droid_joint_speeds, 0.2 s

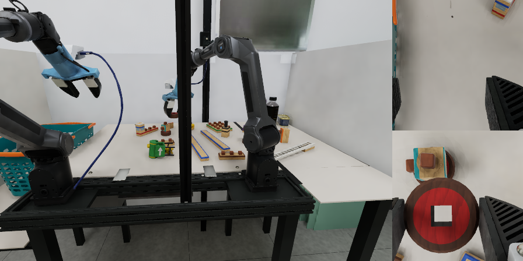R joints 30 110 -91 6 51 -12, 406 -28 116, 31 28 -91, 63 -77 -2, 51. L joints 3 41 -49 -9 61 12, 218 272 235, 66 -7 -75, -9 -100 1, 59. Camera -494 -54 318, 95 -8 -31, -9 -100 0

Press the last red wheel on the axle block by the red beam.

[0.05, 0.06, 0.02, 0.00, -0.04, 0.02, 0.89, 0.00, 0.00, 0.00, 0.00, 0.00, 0.00, 0.37]
